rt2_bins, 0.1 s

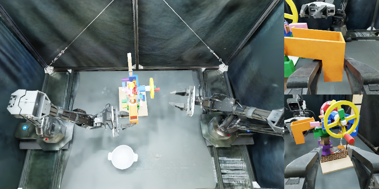R 113 -176 221, 20 98 -2, 98 -20 2, 44. L 20 16 167, 7 -100 -1, -100 -7 -2, 32. Camera -251 -6 1043, 43 -2 -90, -2 -100 2

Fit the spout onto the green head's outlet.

0 128 128 128 128 128 128 67 128 128 125 130 128 128 144
